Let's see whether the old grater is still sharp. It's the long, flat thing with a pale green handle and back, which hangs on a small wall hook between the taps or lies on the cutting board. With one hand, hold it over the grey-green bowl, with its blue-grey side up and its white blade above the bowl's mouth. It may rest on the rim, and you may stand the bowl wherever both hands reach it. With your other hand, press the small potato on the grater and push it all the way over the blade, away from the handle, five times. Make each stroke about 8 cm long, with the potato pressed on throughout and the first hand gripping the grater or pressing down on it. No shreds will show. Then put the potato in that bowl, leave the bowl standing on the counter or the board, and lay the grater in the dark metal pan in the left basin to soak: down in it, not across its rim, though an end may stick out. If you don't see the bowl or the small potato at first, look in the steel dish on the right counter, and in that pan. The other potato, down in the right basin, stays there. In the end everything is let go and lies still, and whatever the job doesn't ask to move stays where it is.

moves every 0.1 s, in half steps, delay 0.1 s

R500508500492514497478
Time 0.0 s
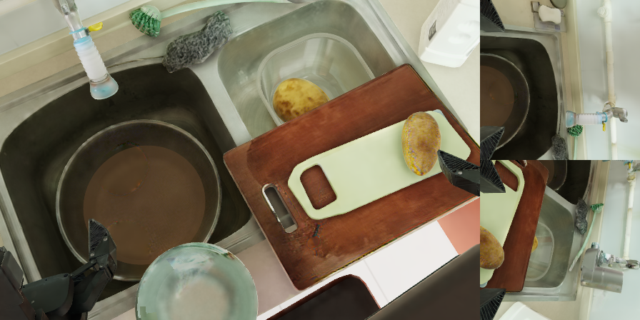C573 R570663313445560558573501568108e623618193 L437665278477559578595498530108e467651159

R500516500485526493478
R491502501493514496482e494530519 Le500500500
R490492505502502501492e504506508
hold
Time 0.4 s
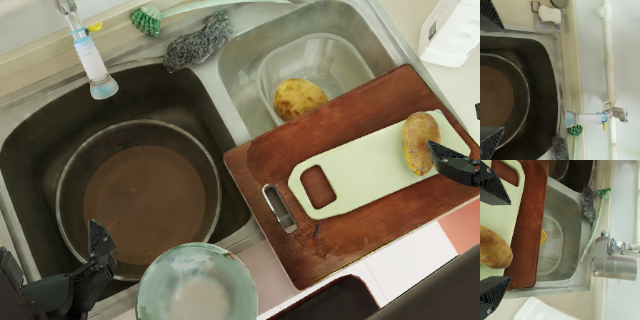C573 R570666313454565560580503559087e622623195 L437665278477559578595498530108e467651159

hold
hold
hold
R506514527496506499500
R512526553492510499500
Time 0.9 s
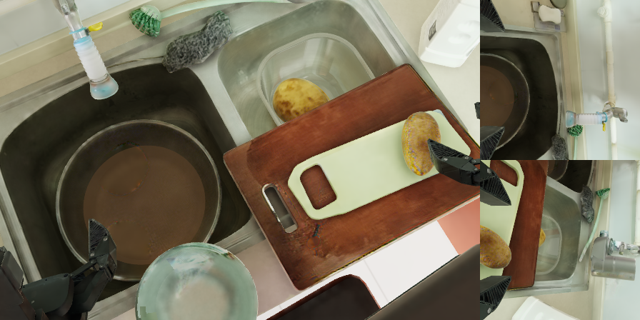C573 R570667313455566560581503558086e622624197 L437665278477559578595498530108e467651159

R505518567496510501500e516564598
R506518563492514499500e502564602
R507524553488518498500
R501504540496512499500
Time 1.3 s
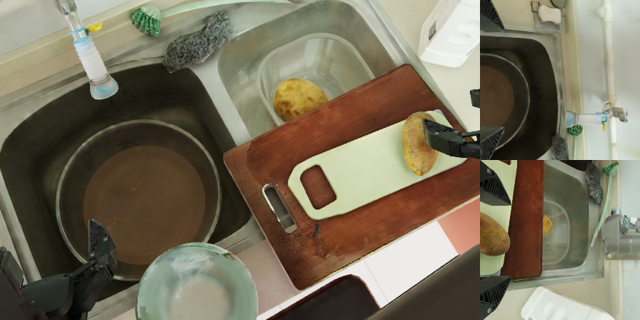C573 R573674323462572558587506549086e622637214 L437665278477559578595498530108e467651159

R489500513494512500500e462548557
R491510495484522499500e480532565
R491506495484526499500
R498510487478532497500e541482548
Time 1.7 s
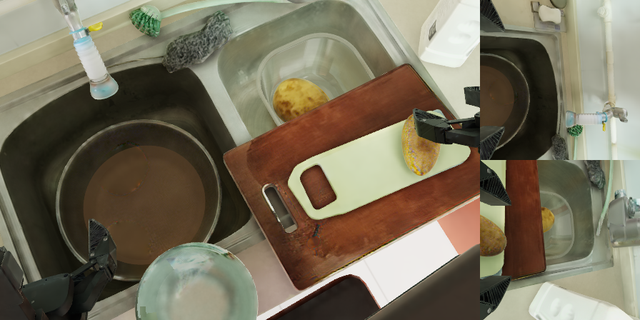C573 R572676325469577556592508539086e617645226 L437665278477559578595498530108e467651159

R498506487482522498500e553470531
R502516475478522497500e561460525
R500522475480520496500
R493518477484514497500
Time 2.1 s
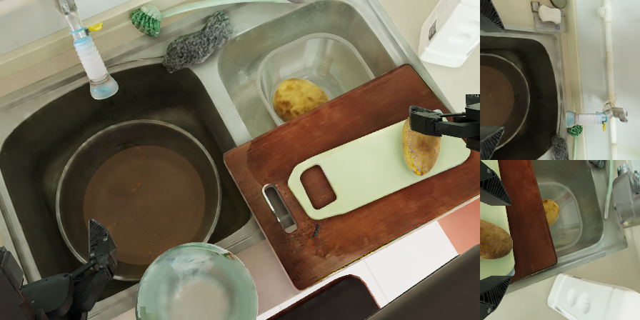C573 R572677323480583552597510522086e625641232 L437665278477559578595498530108e467651159

R492510487492506499500e523482512
R494506492494506498500e525478513
R499506491492508497500
R493506489492508499500
